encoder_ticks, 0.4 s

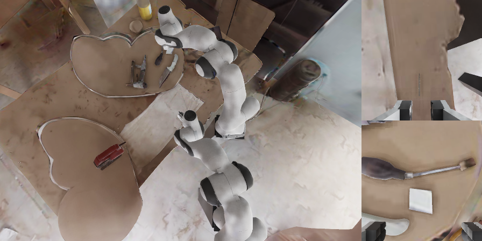R joints -51 40 0 -83 -4 124 1, 451 -869 180, -3 -4 -100, -8 -100 5, 78. L joints -65 41 0 -104 0 146 115, 270 -278 38, 0 0 -100, -71 71 0, 19. Camera 304 2 1289, 2 -25 -97, -100 -7 0
1471,2498,2052,1099,2004,3454,2058,78,1307,2519,2048,860,2043,3706,3360,19

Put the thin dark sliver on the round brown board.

1471,2498,2052,1099,2004,3454,2058,78,1297,2539,2052,878,2045,3707,3352,12
